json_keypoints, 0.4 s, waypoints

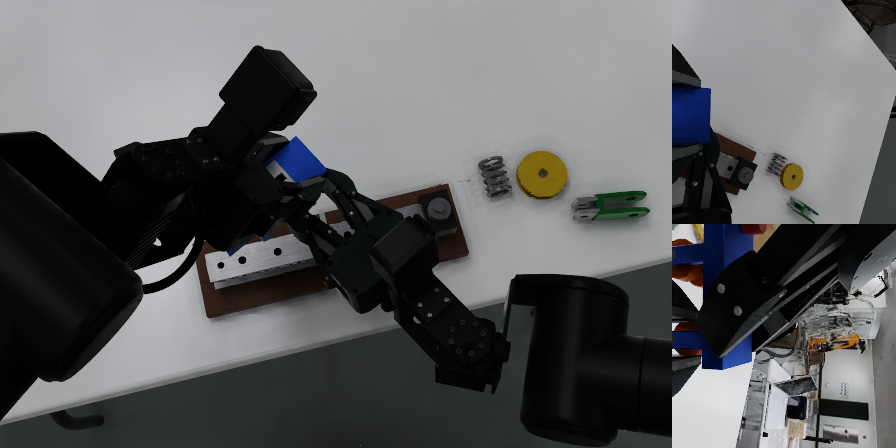R 439 54 154, 85 49 -19, 51 -86 2, 28. L 445 67 201, 32 -56 -77, -86 -51 0, 44. Camera 212 70 825, 27 -5 -96, -19 -98 0
{"right": {"points": [336.9, -4.8, 176.4, 426.7, 74.9, 153.1, 450.8, 33.9, 154.0]}, "left": {"points": [405.9, 133.6, 293.2, 417.2, 50.8, 201.4, 472.3, 83.0, 201.3]}}

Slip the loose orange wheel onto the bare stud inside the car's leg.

{"right": {"points": [327.6, -10.6, 177.9, 424.4, 57.2, 154.8, 434.5, 39.9, 155.2]}, "left": {"points": [405.9, 132.5, 293.4, 436.2, 60.8, 201.6, 453.4, 70.9, 201.6]}}
